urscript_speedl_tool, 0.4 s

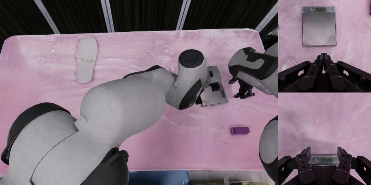R 418 815 336, -13 99 -2, 15 0 -99, 58. L 234 787 295, 29 96 1, 12 -2 -99, 1. Camera 858, -2 93 37, 100 2 0

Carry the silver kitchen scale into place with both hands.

speedl(in_tool([0.000, -0.001, 0.001, 0.00, 0.00, -0.01]), a=5) # right
rq_move(82) # right
speedl(in_tool([-0.001, -0.001, 0.002, 0.00, 0.01, 0.01]), a=5) # left
rq_move(253) # left
